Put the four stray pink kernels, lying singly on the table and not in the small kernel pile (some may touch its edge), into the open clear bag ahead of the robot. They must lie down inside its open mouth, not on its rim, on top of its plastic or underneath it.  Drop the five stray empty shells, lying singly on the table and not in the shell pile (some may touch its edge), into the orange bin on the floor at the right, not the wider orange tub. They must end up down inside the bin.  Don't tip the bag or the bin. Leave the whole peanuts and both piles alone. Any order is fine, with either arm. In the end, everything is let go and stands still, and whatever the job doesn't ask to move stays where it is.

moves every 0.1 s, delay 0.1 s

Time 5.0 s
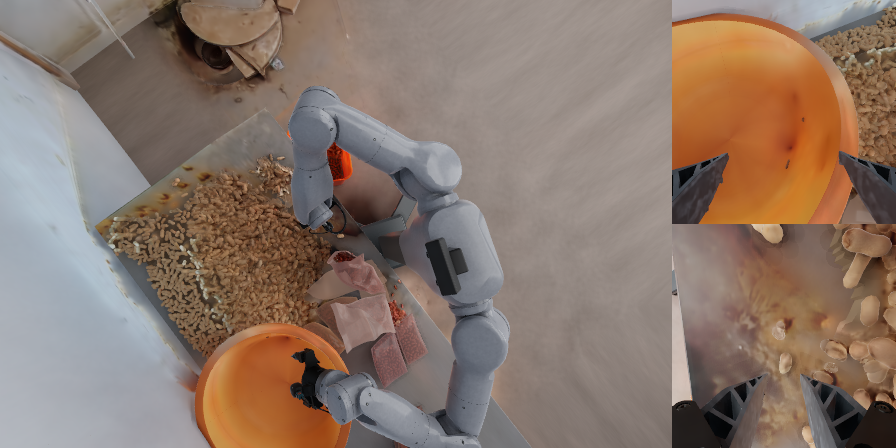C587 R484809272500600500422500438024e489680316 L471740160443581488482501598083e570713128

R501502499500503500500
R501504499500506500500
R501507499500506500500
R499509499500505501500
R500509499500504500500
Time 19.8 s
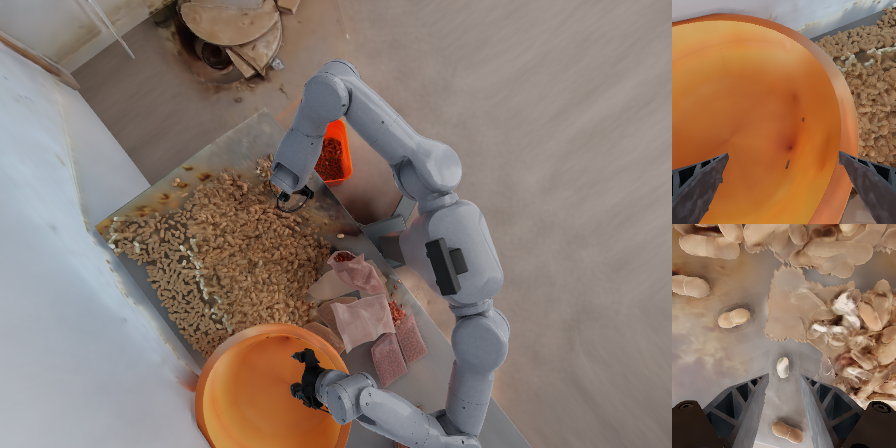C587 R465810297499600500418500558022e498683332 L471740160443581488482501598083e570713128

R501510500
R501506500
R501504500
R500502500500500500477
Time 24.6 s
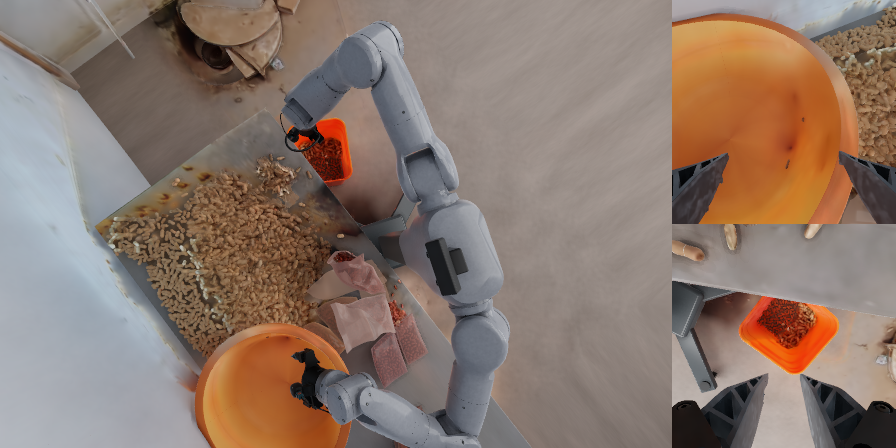C587 R473799341497600501428497569024e517670345 L471740160443581488482501598083e570713128

R483509443491502506500
R486519448491502504500
R494522467493502502500
R499521486497501500500
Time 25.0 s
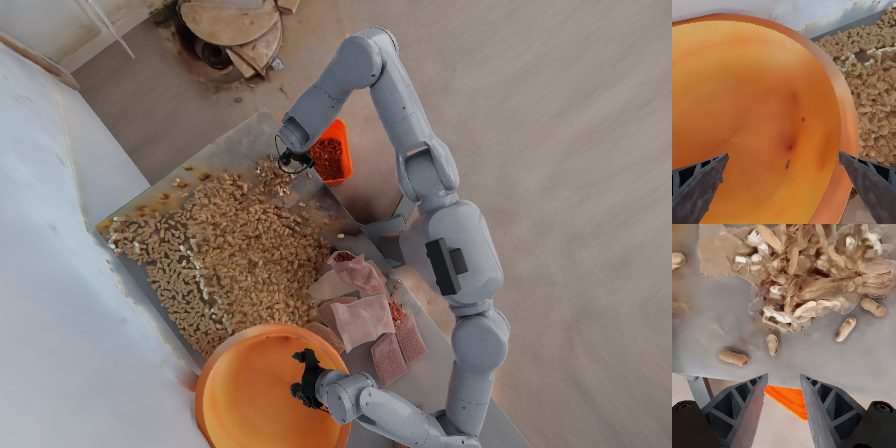C587 R465803318487598488430499571024e516677347 L471740160443581488482501598083e570713128

R501513497
R502506500
R502502502
R501501502
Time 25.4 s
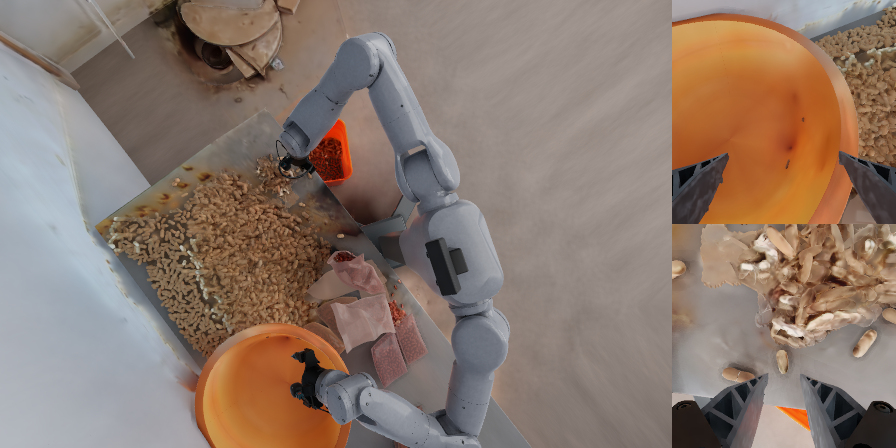C587 R465806317487598488430500571024e516682349 L471740160443581488482501598083e570713128

R501501502
hold
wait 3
R500505499
R500509499
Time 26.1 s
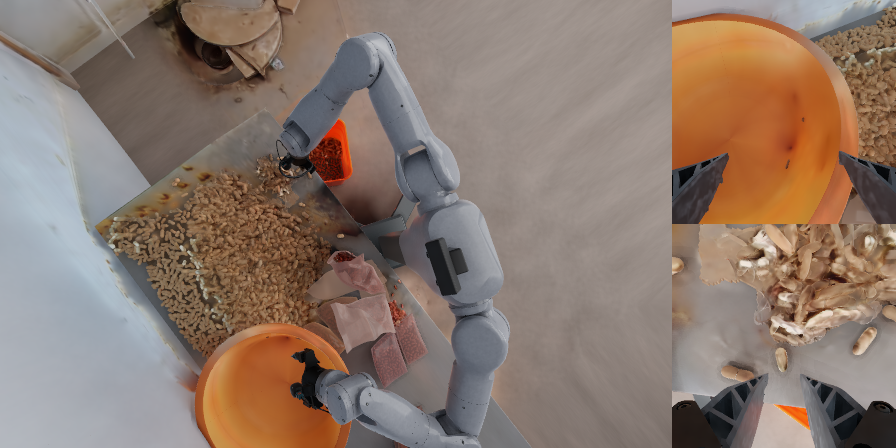C587 R465806317487598488430500571024e516683349 L471740160443581488482501598083e570713128

R501514498
R501516499500501499500
R503515499
R503512500
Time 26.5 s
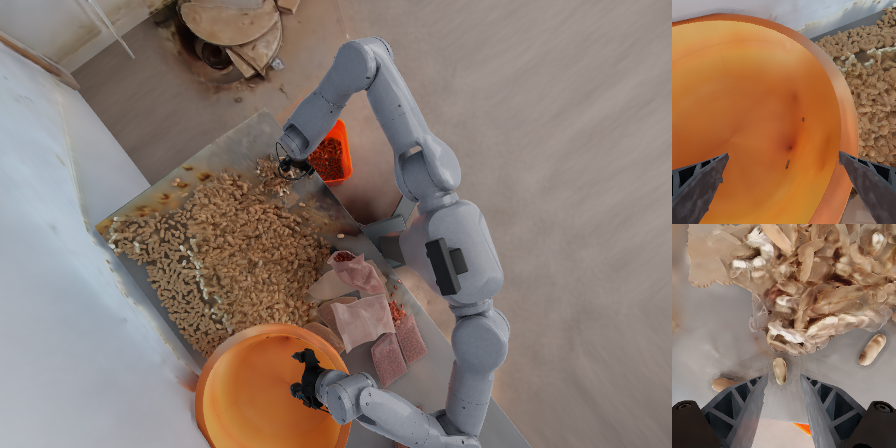C587 R464811316487598488430499572024e515687349 L471740160443581488482501598083e570713128

R502508499
R501505500
R501503500500500500476
R500501500500500500476
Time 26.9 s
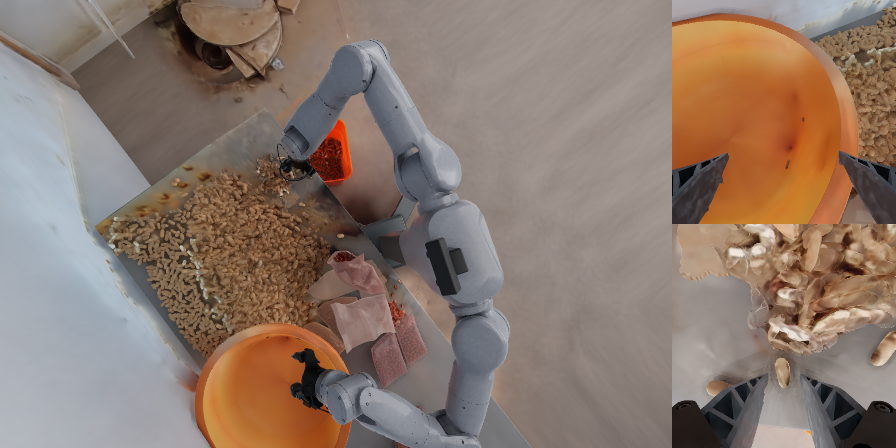C587 R464814316488598488431500572017e514688349 L471740160443581488482501598083e570713128

R500500499500500500489
R500500499500500500491
R500500499500500500491
R500500499500500500491
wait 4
R501495501
R501491502
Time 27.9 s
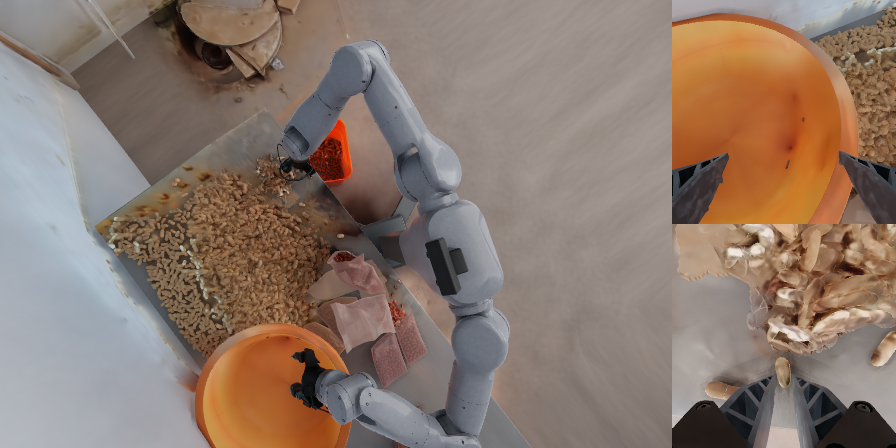C587 R465814316488599488431500572010e514688349 L471740160443581488482501598083e570713128

R502477508
R504465514501500499491
R502461529504499498491
R502462547508498498491
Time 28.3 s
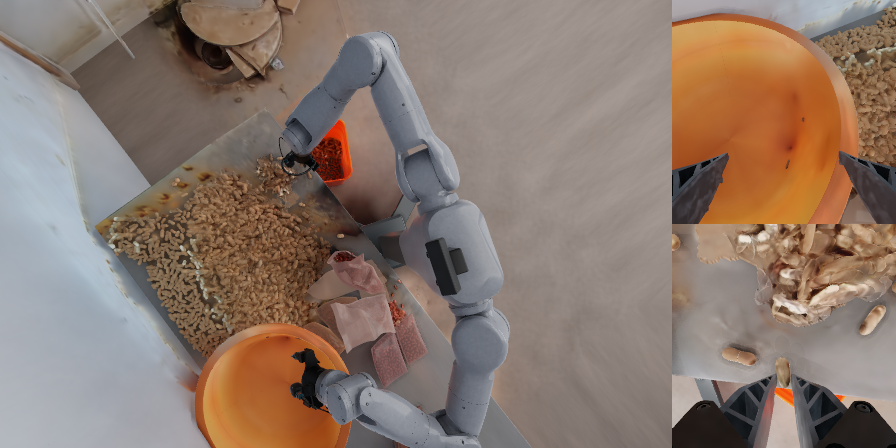C587 R469803323492599490430501571010e518680349 L471740160443581488482501598083e570713128

R506477560511498496491
R507488565512498494491
R509504565511498494491
R512515564511498494491e485509495
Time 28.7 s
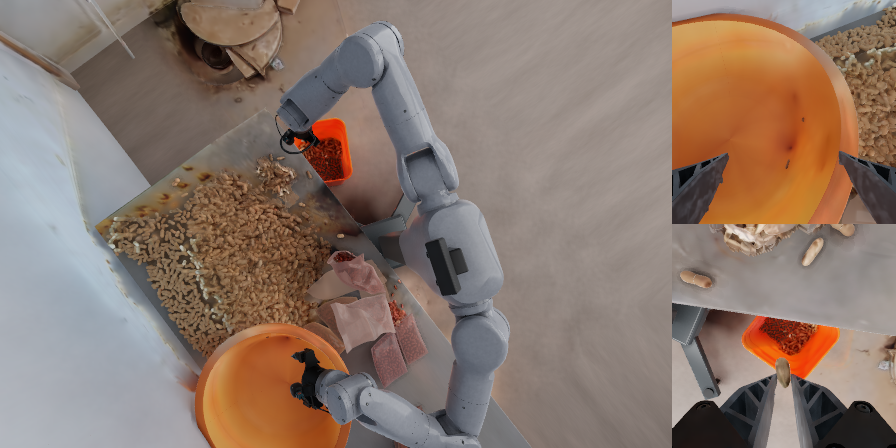C587 R471798344498600503428497569010e517670345 L471740160443581488482501598083e570713128

R514524555509499493491e485519498
R514527549508499493491
R511523533505500496491
R509517520503501497491
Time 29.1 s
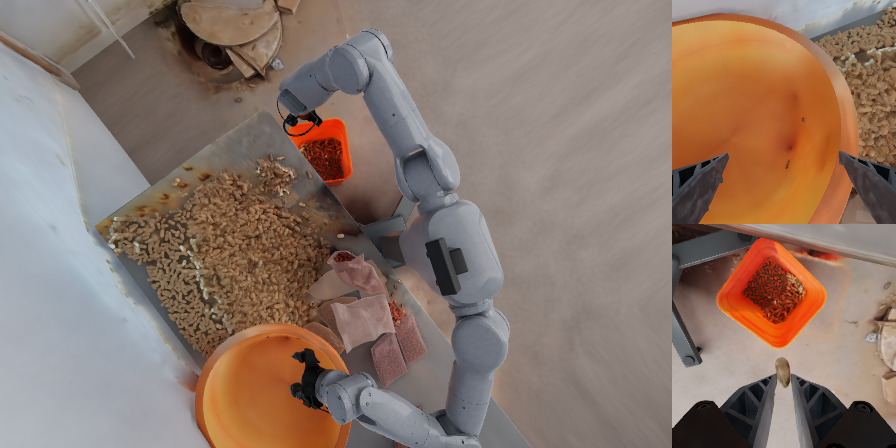C587 R475806364505599515426494567010e512676344 L471740160443581488482501598083e570713128

R504508508501500499515
R502502504501500499515
R501499501500500500511
hold
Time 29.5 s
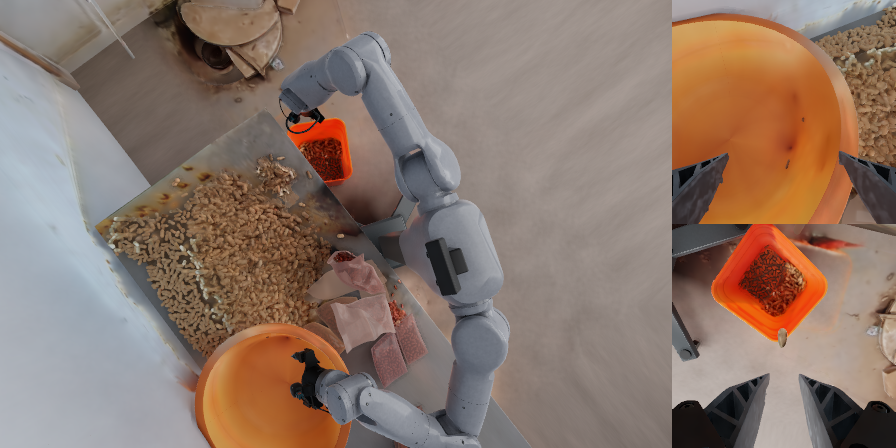C587 R477809368507598517426494566023e512680345 L471740160443581488482501598083e570713128

hold
hold
hold
hold
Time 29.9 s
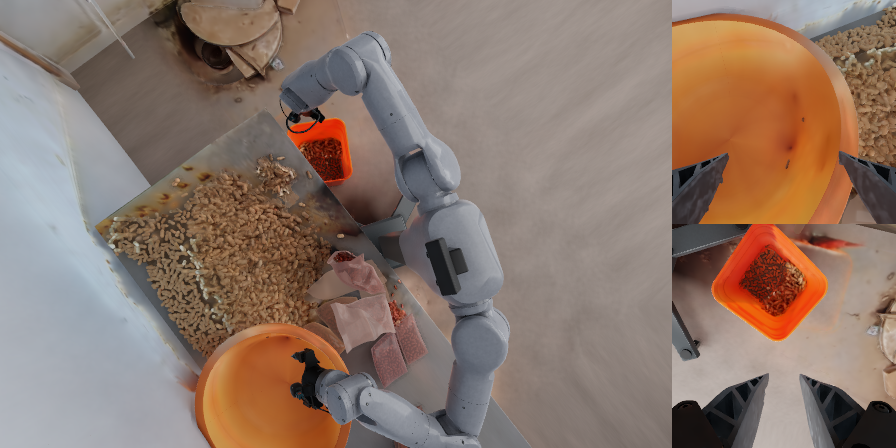C587 R477809368507598517426494567023e512680345 L471740160443581488482501598083e570713128

hold
hold
hold
hold
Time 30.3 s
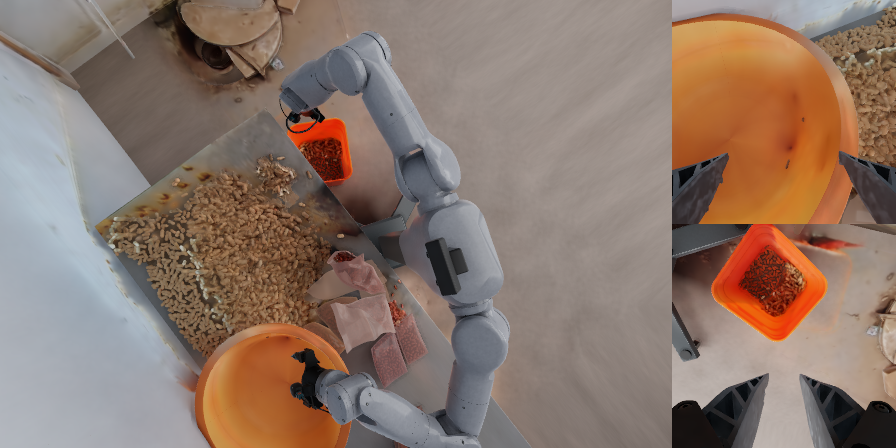C587 R476809368507598517426494567023e512679345 L471740160443581488482501598083e570713128

R497497496500502500500
R494494492500504501500
R486487482499508502500
R480481474498512503500
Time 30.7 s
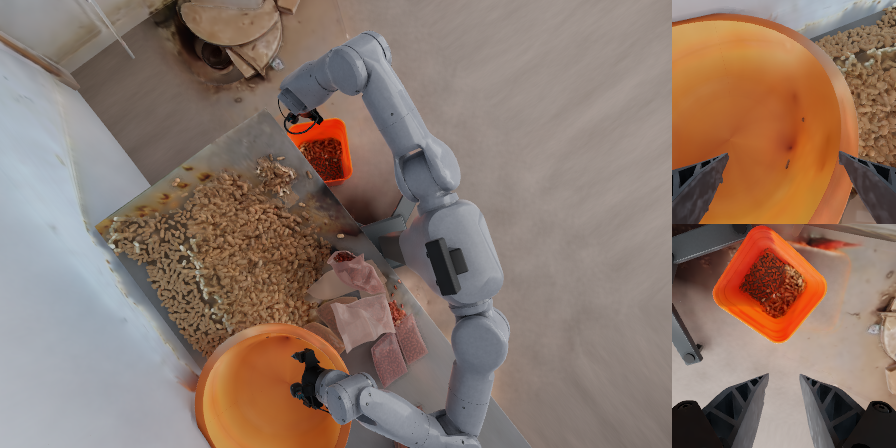C587 R475807365507598516429494570023e512679345 L471740160443581488482501598083e570713128

R471480465497515505500
R468481459496518505500
R467487456495518505500
R469493456495519505500
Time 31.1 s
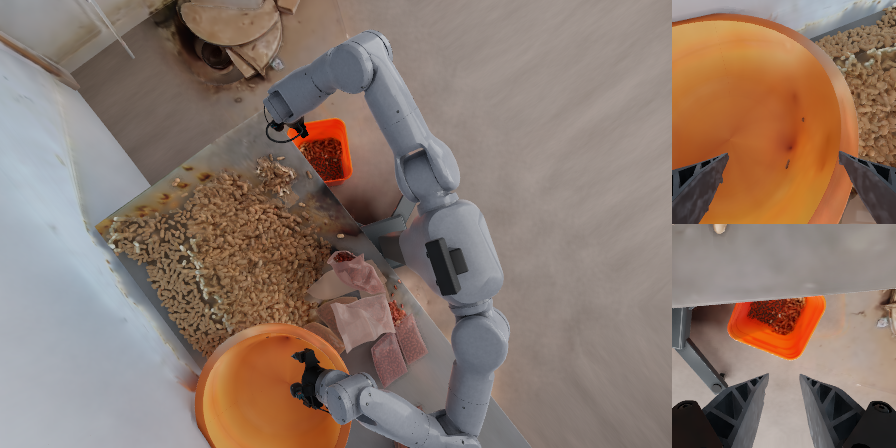C587 R464799351505599510449494586023e512677344 L471740160443581488482501598083e570713128

R471501457495520503500e483508490
R472506458495519502500e474505481
R476514468499515501500
R480520471498513501500
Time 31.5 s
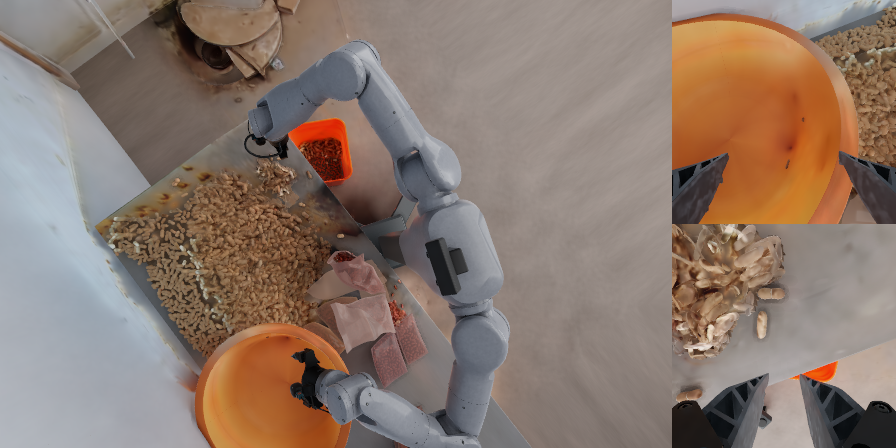C587 R451799332500600501476499597023e507680341 L471740160443581488482501598083e570713128

R490521484499507500500
R498519496
R501512501
R501505501
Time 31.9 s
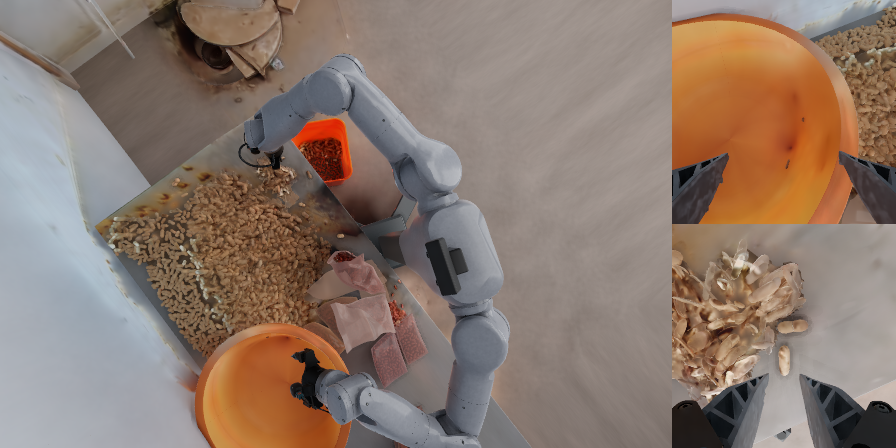C587 R447806326500600500485500599023e500684336 L471740160443581488482501598083e570713128

hold
hold
hold
R500505501
R500509500
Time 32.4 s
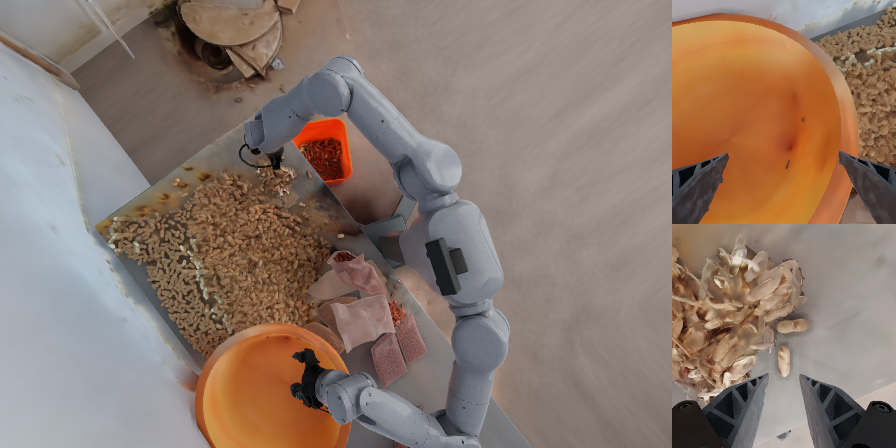C587 R447807326500600500485500599023e499685335 L471740160443581488482501598083e570713128

R501513500
R501515500500499500500
R501513501
R501510501
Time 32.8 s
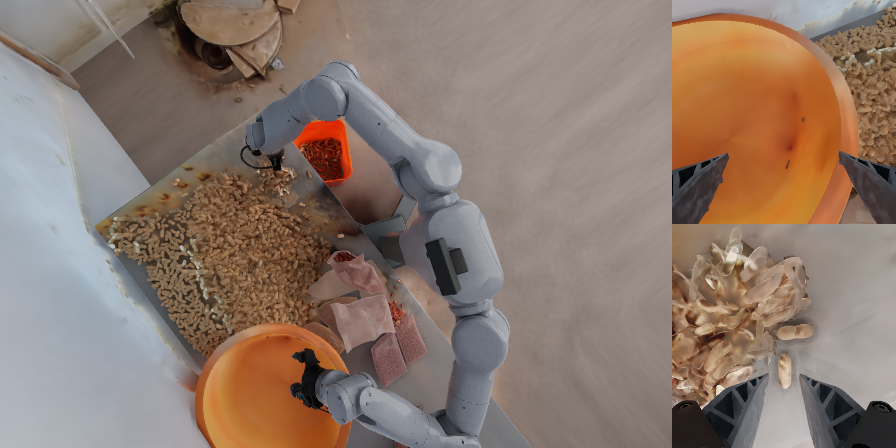C587 R447812326500600500484500599023e498687334 L471740160443581488482501598083e570713128

R500507501
R501505500
R501502500500499500477
R500501500500499500477
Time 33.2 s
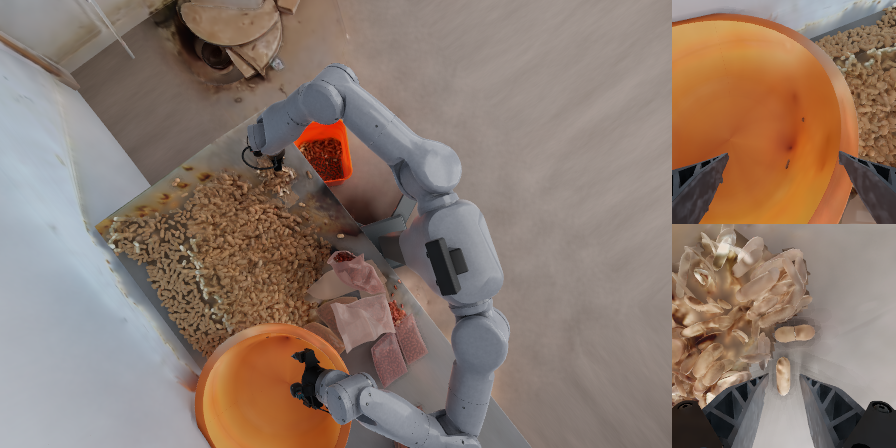C587 R447814326500600500484500599017e497689333 L471740160443581488482501598083e570713128

R500500500500500500490
R500500501500500499492
R500500501500500500492
R500500500501500500492
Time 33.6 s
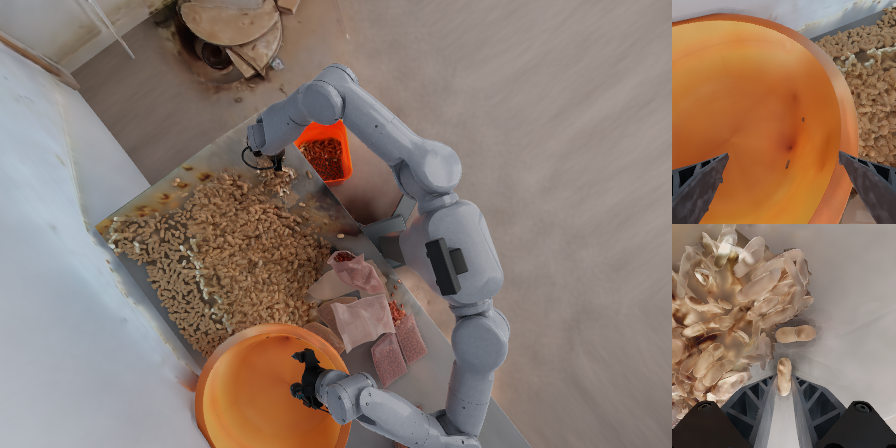C587 R447814326500600500484500599009e497689333 L471740160443581488482501598083e570713128

hold
hold
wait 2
R501493500
R501487501
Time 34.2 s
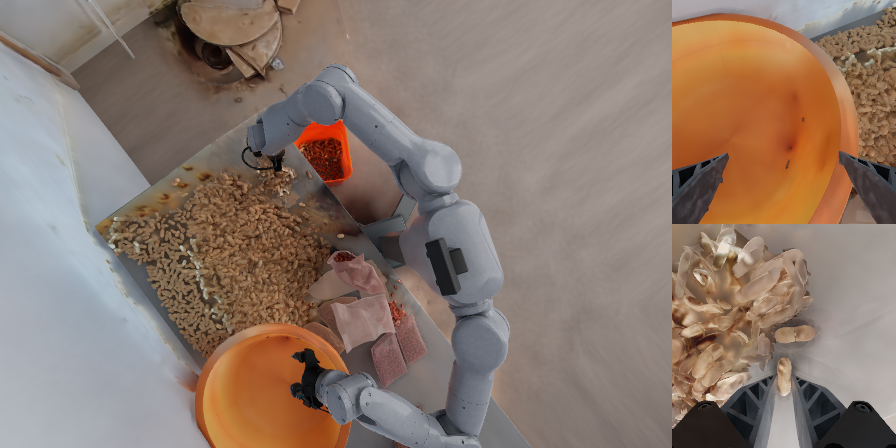C587 R447813326500600500483500599009e498687334 L471740160443581488482501598083e570713128

R503473507500497500492
R507463512501494500492
R514464521502489500492
R521471528503483499492
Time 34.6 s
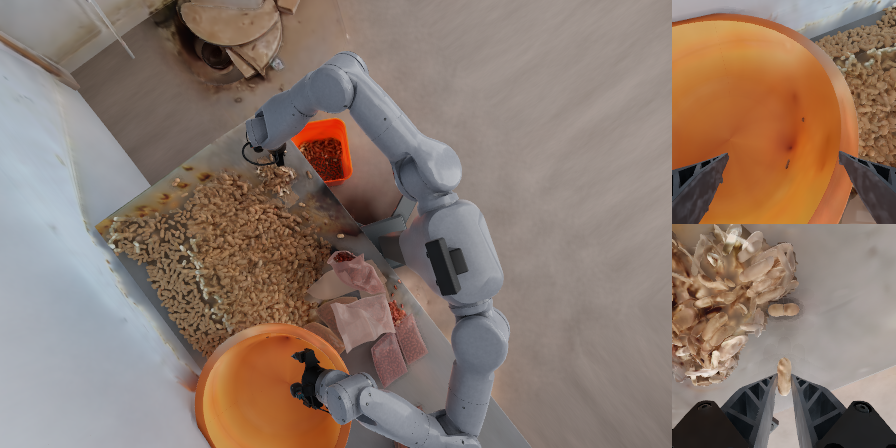C587 R451803331502600503475497597009e503682338 L471740160443581488482501598083e570713128

R528484534503481497492
R528493536503480497492e513480503
R529506537503480497492e503485496
R529513540505480496492
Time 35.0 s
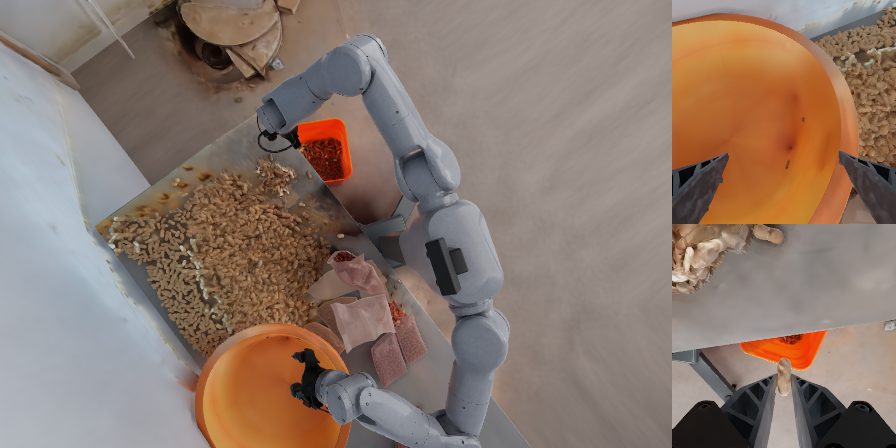C587 R462799345504599509448494585009e511677343 L471740160443581488482501598083e570713128

R528521534504483495492
R525525529503486495492
R518521521502491497492
R514516514502495498492
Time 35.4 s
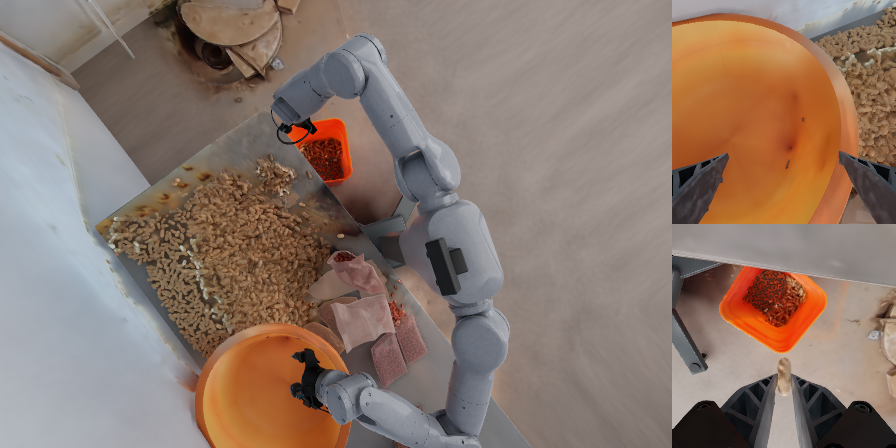C587 R473807359507598516428494569009e509677343 L471740160443581488482501598083e570713128

R505507506501498499525
R501501502500500500525
R499499500500500500518
hold
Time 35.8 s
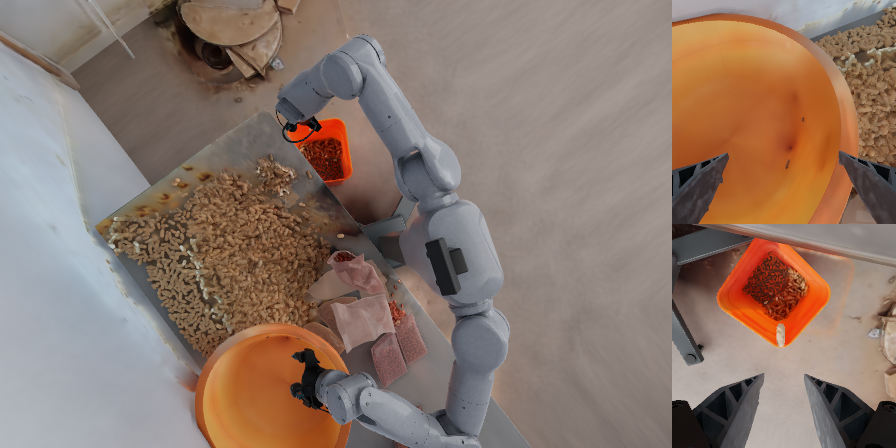C587 R474809360508598517426494567032e509679343 L471740160443581488482501598083e570713128

hold
hold
hold
hold
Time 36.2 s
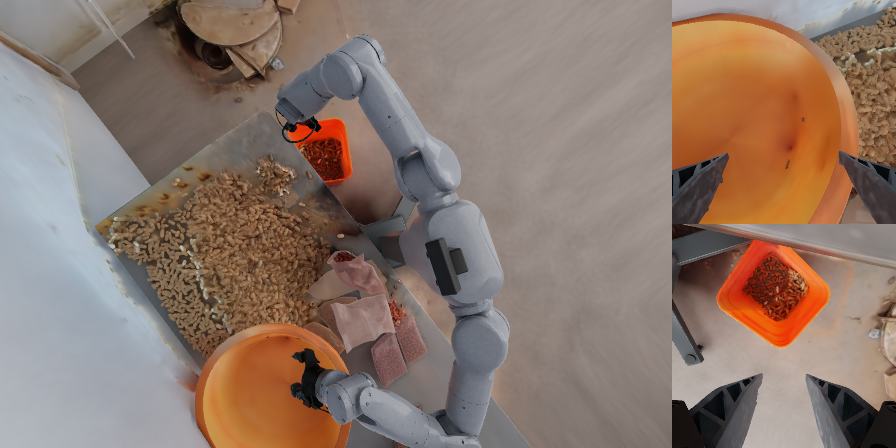C587 R474809360508598517426494567032e509679343 L471740160443581488482501598083e570713128

hold
hold
L505502503499502498500
L510505506498503496500
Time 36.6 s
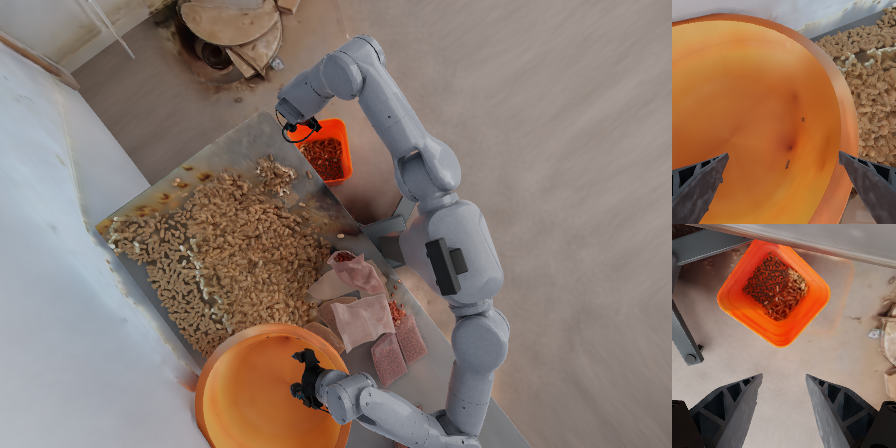C587 R474809360508598517426494567032e509679343 L472740160443581489482501598083e570713128

L522510512496507491493
L533515518495511486493e503479495
L539517521495514484488e504474495
L542518520494516483492
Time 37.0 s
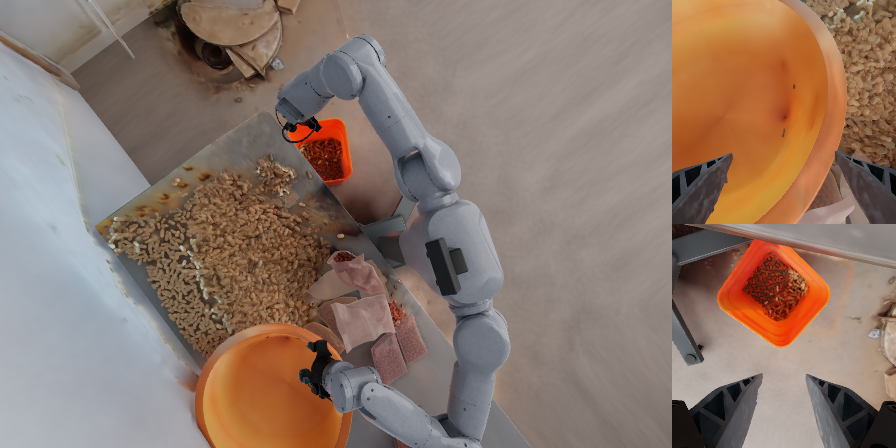C587 R474809360508598517426494567032e509679343 L485746168458590492498508600073e571707127

L543519522495517484489
L543520522495517484492
L544521522496517484488
L543522523497517484492
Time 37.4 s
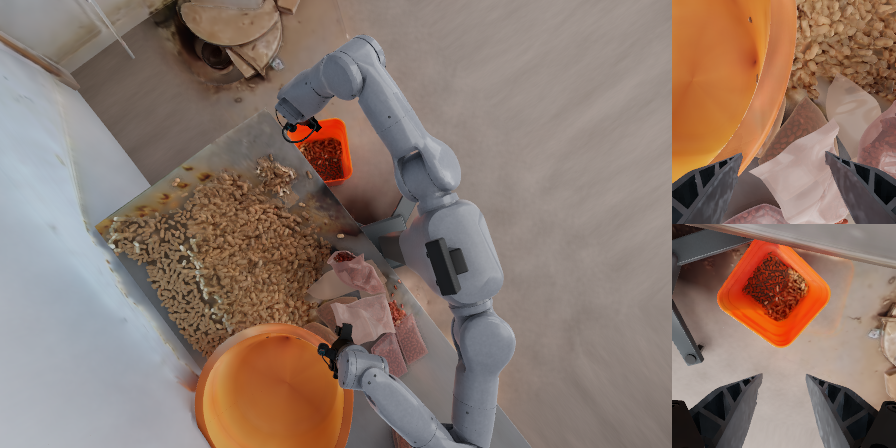C587 R474809360508598517426494567032e509679343 L503755177480598494526511596058e570697126

L542523523498517485489
L542523523499518485493
L542524521500519485489e480420521
L542525517499520485492e475435524
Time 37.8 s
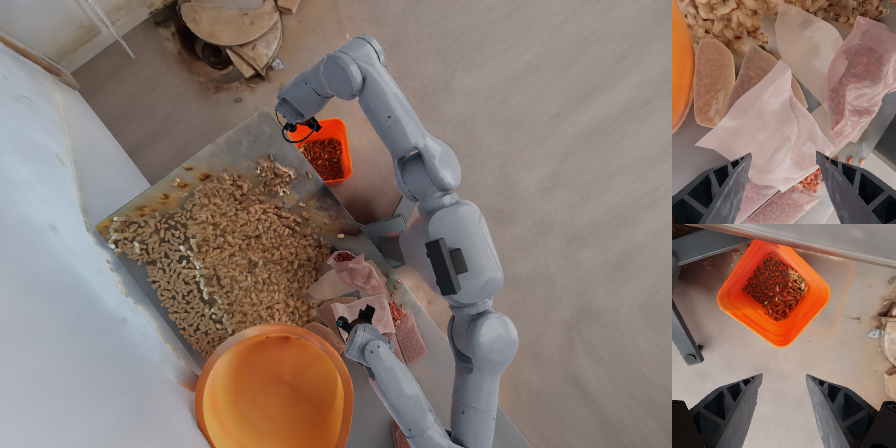C587 R474809360508598517426494567032e509679343 L518764188497600497545504589046e564687128

L549530516499520484489e469465522
L548532516499519486493
L543535521501517488490
L544538524502517489492e458521517
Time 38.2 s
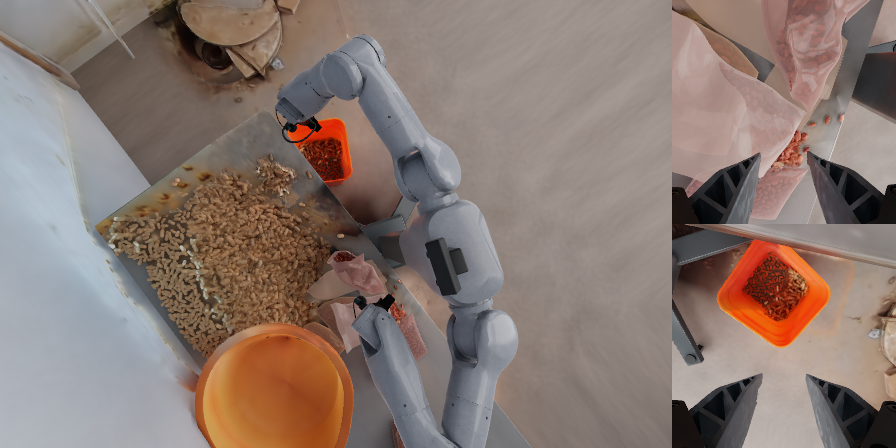C587 R474809360508598517426494567032e509679343 L535776195514599495568494573033e552676135

L542543523502516493490e457525521
L541547519501514496494
L534548515500510501495
L528547511500508505500
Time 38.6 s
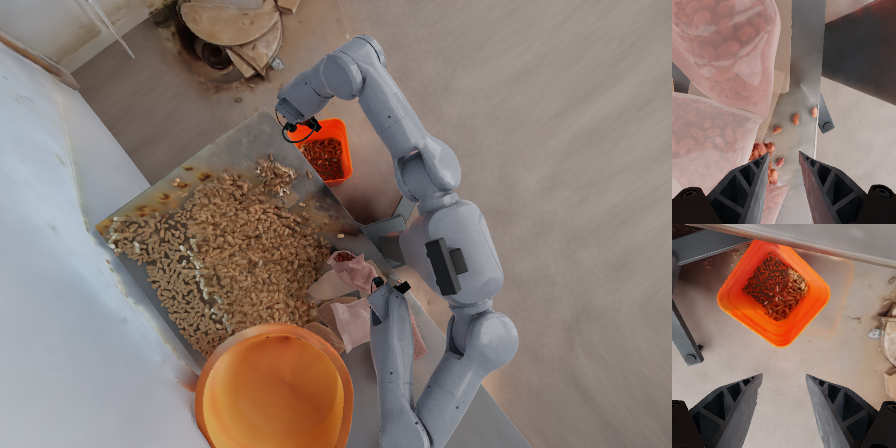C587 R474809360508598517426494567032e509679343 L548794204518598494581489558022e537687142

L520534506500505505500e481528517
L514521503500502503500e488517513
L504510499
L504503499
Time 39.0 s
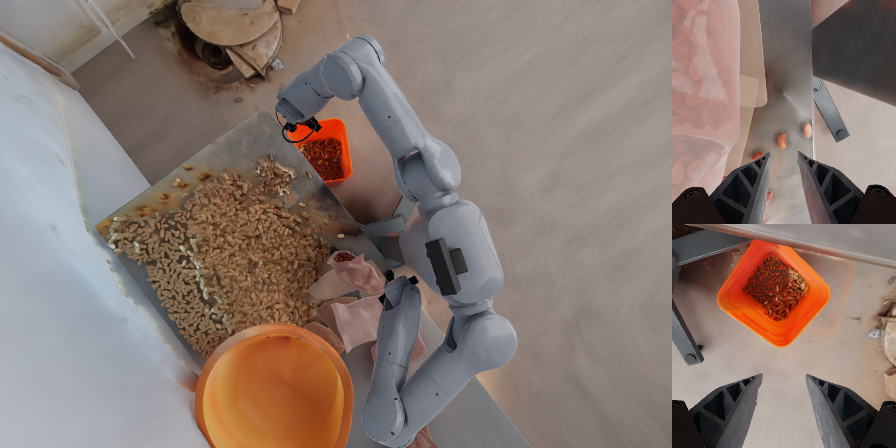C587 R474809360508598517426494567032e509679343 L554806206510599493585496553020e530698148

hold
hold
L499505501500500501500
L498510502500500503500
L499514501499501503500
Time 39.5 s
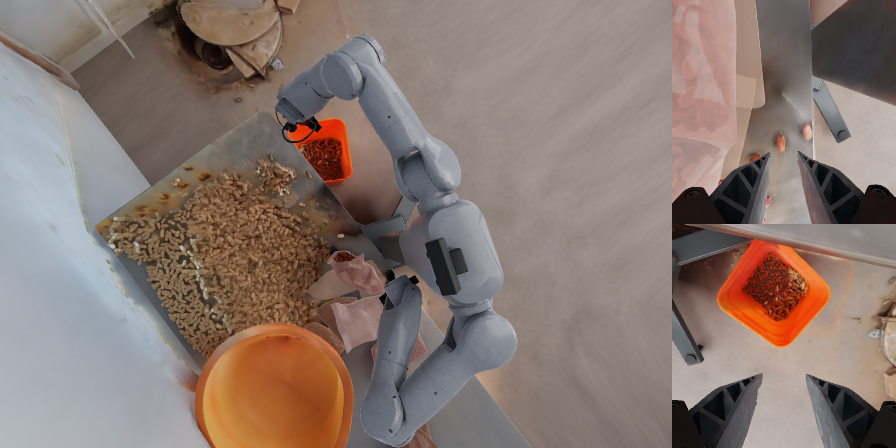C587 R474809360508598517426494567032e509679343 L553808207507600493585498553020e529700149

L501515501499501502500
L501513500
L501510500
L501506500
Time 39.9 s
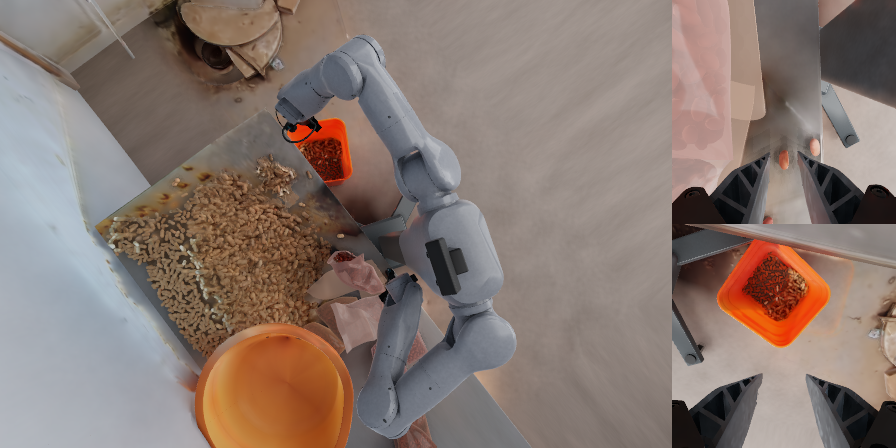C587 R474809360508598517426494567032e509679343 L553813207505600492585500553020e528704151

L501504500
L501502500500500500480
L500501500500500500480
L500501500500500500493
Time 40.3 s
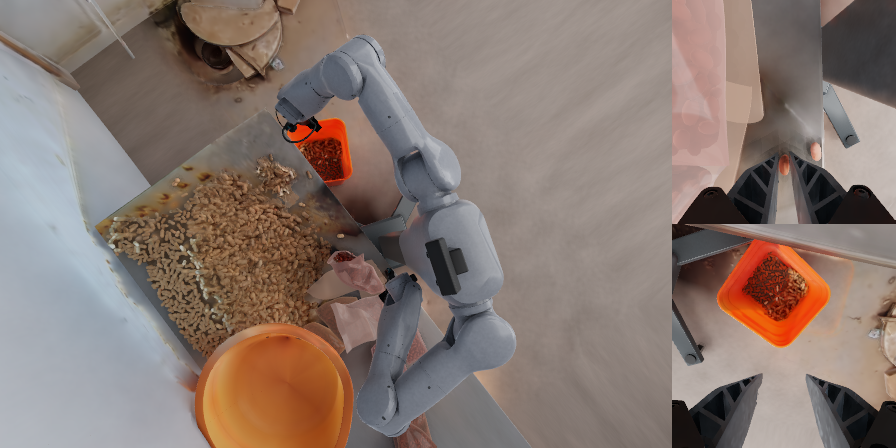C587 R474809360508598517426494567032e509679343 L554814207505600492585500553007e528705151

L500501499500500500495
L500500499500500500495
L500500500500500500495
hold
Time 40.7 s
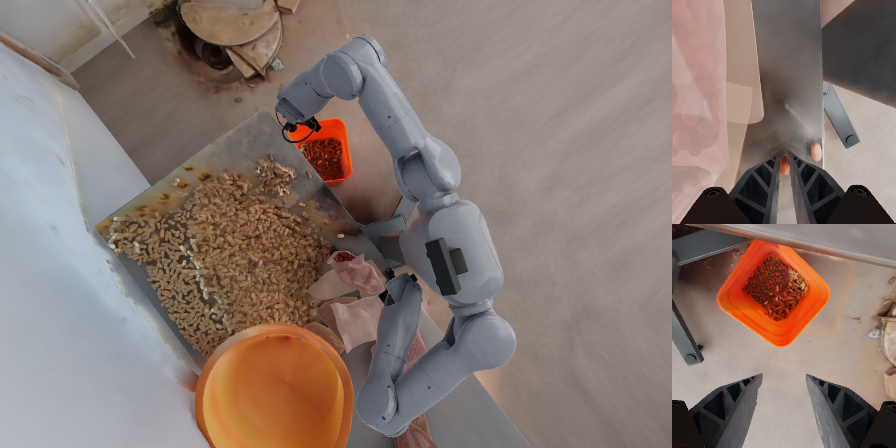C587 R474809360508598517426494567032e509679343 L553814207505600492585500552006e528705151

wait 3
L500494500500500498495
L500488500500500496495
L496472502501501493495
L493458504502501490495
L480450509503503493495
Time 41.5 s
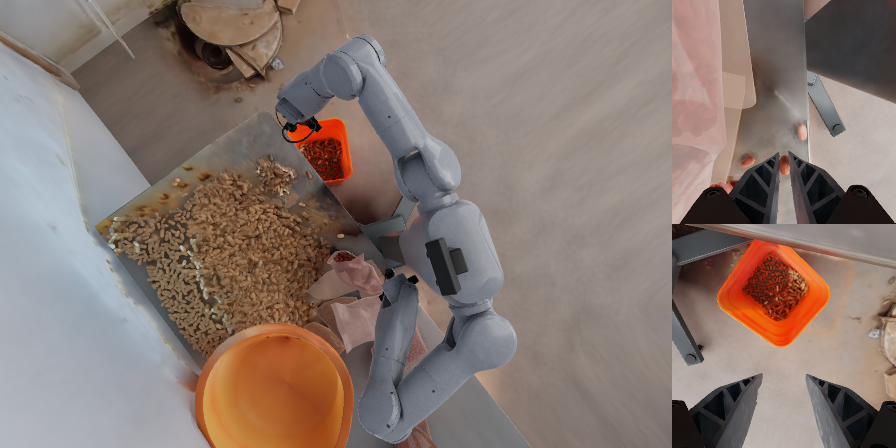C587 R474809360508598517426494567032e509679343 L555804207518598493585488552006e529696150

L472447512504505496495
L461455518504508503495e501451512
L453464522504510509495e496456520
L448474523500514509495
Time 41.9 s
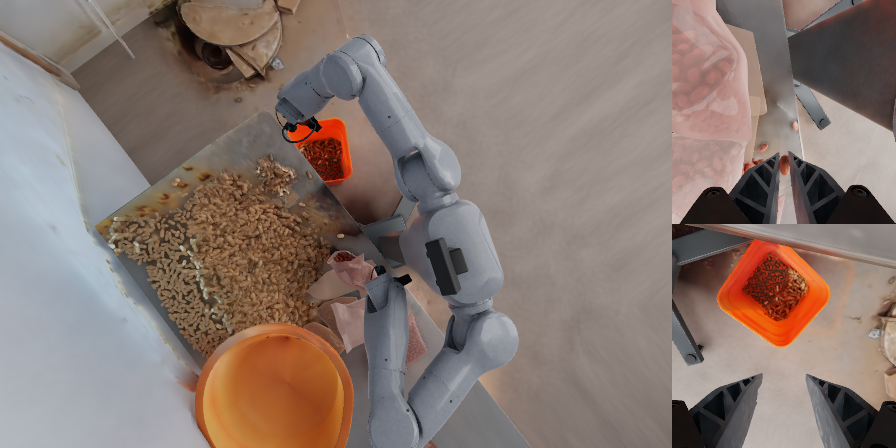C587 R474809360508598517426494567032e509679343 L542786214518598496589485542006e529680153

L446480526498514507495
L446487529497514505495
L446491529495515503495e483464567
L447495526493514501495e486470573
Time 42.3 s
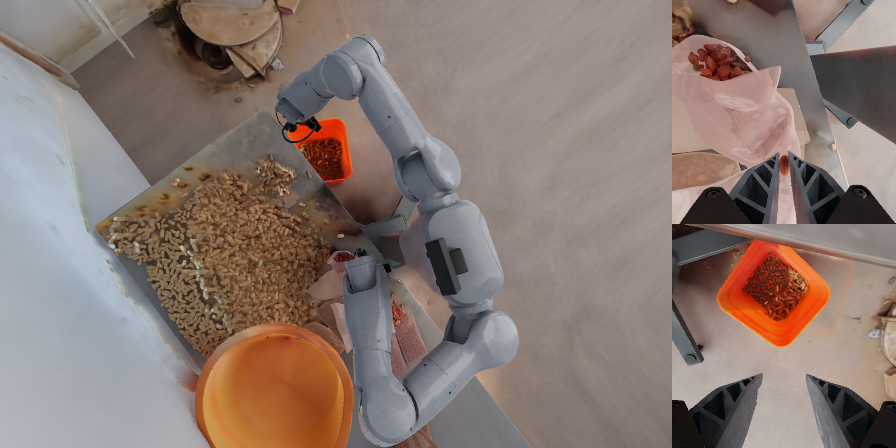C587 R474809360508598517426494567032e509679343 L522780225512599490597491523006e523671170

L448498523492513500495
L457503521492509496495
L467507521493506492495e493505564
L477513517492503488495e496512568
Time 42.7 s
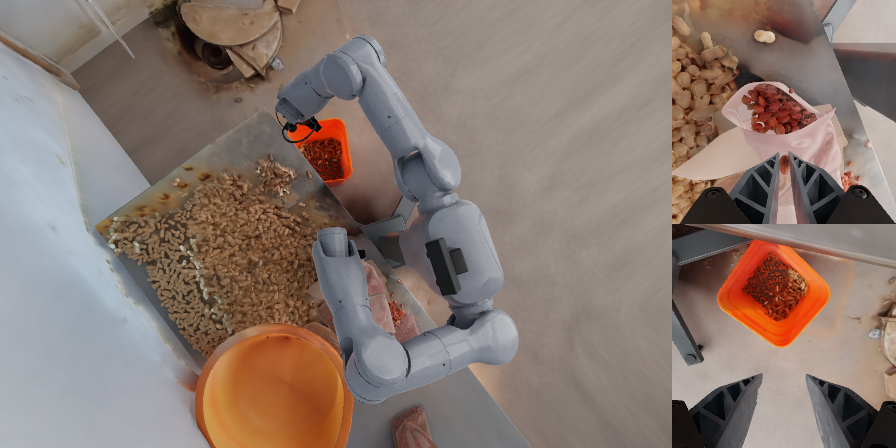C587 R474809360508598517426494567032e509679343 L506780233516597480598486511006e518668191

L479516510490502486495
L489526506492500487495
L496532502493500489495
L503527499496500493495
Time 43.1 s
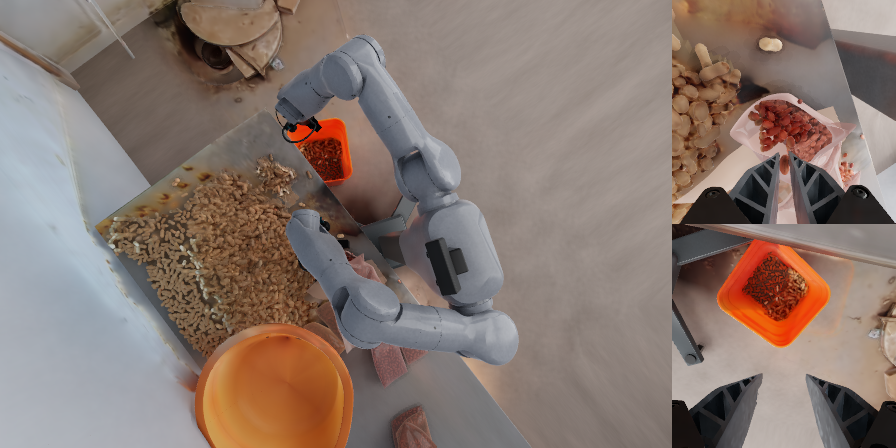C587 R474809360508598517426494567032e509679343 L500789235534588466594468511006e516679212

L508522501500498496495
L504510499
L502503500
L500500500
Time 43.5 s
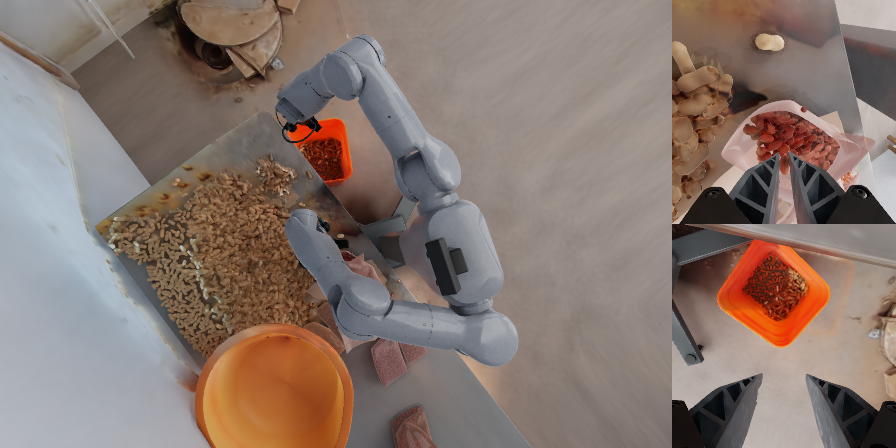C587 R474809360508598517426494567032e509679343 L502794235538586467593464513006e514688213

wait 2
L504507498
L508514495
L513521492
L515526489
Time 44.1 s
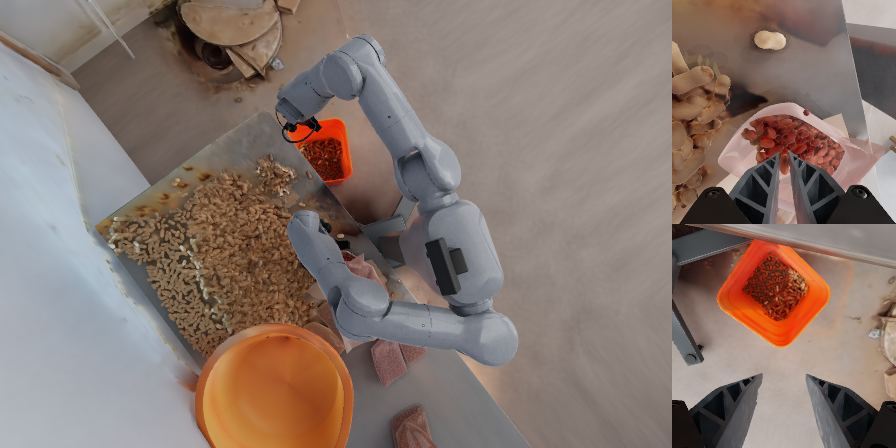C587 R474809360508598517426494567032e509679343 L503799234537587467593465512006e513690211

L512520491
L509512495
L503504498500500500514
L501500499500500500514
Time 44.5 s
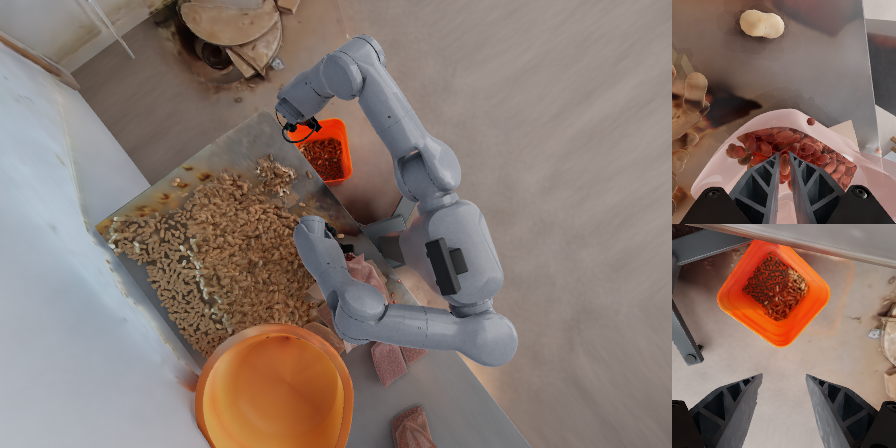C587 R474809360508598517426494567032e509679343 L507805231538586467593464512008e513694209

L500499500500500500510
hold
hold
hold
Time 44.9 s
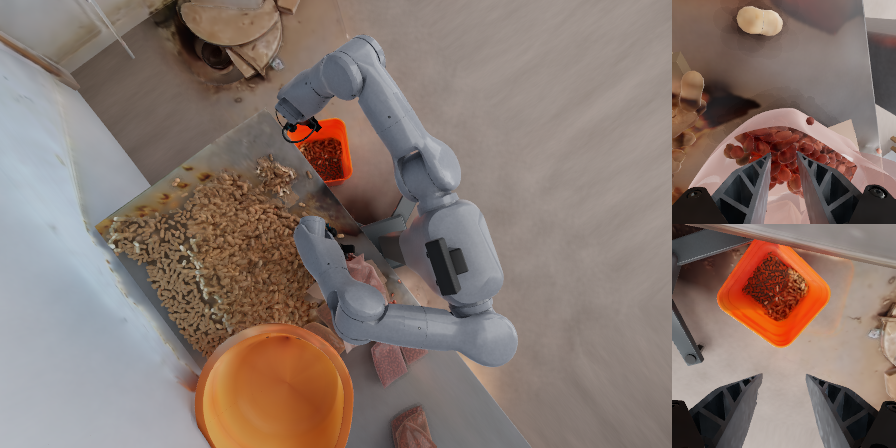C587 R474809360508598517426494567032e509679343 L507805231538586467593464512019e513693209

L497493503
L494485506
L487468510502501504500
L484454513503501507500
L490452507506501513500
